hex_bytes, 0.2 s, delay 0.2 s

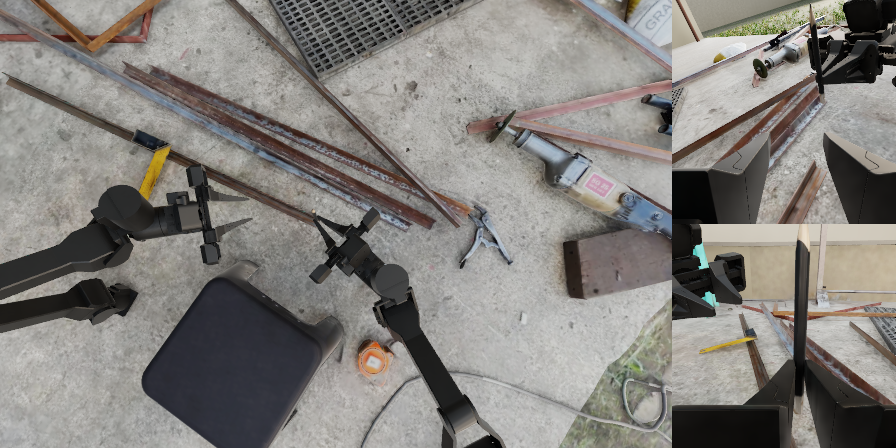R -31 580 103, -74 0 68, 68 -1 74, 5. L -178 556 124, 95 25 21, 15 23 -96, 35. Camera 768, 1 99 17, 100 -1 0

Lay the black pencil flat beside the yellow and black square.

800800800800800800FFF8288339317B48EB717970
